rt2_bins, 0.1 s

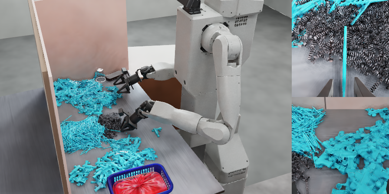R 450 -248 139, 93 -1 -35, -1 -100 2, 89. L 498 21 26, 68 -20 -71, -27 -96 1, 20. Camera 868 1508 1298, -27 -78 -56, -94 33 0

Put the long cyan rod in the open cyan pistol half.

0 128 128 128 128 128 128 2 128 128 128 128 128 128 195
